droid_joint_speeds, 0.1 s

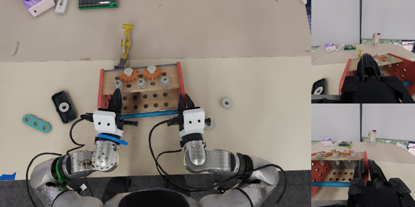R joints -34 -56 29 -58 83 31 -78, 293 -92 200, 98 11 -18, 12 -99 2, 10. L joints -35 47 -23 -58 -80 34 76, 298 80 232, 99 -14 -6, -14 -99 5, 0. Camera 103 -6 847, 26 -1 -97, -2 -100 1

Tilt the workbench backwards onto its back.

[0.05, -0.02, -0.01, 0.01, -0.06, -0.02, 0.09, 1.00, 0.00, 0.00, 0.00, -0.03, 0.05, 0.00, 0.00, 1.00]
